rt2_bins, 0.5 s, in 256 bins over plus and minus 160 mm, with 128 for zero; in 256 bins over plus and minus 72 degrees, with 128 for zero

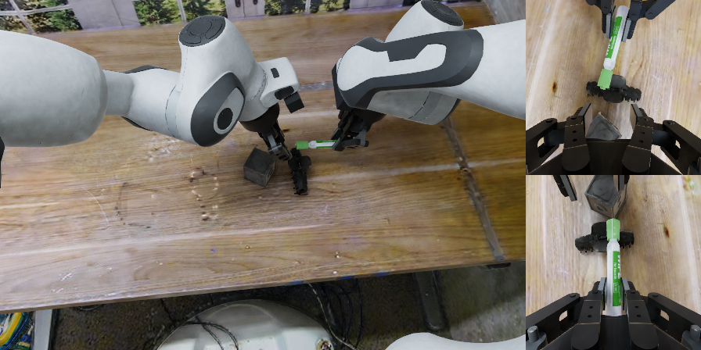R 539 -246 108, -1 33 -94, 99 -9 -4, 16. L 531 -124 126, 0 -37 -93, -99 -15 6, 44. Camera 30 -29 892, 49 -6 -87, -12 -99 0

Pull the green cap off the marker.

0 129 156 127 128 126 134 255 133 134 129 124 123 117 136
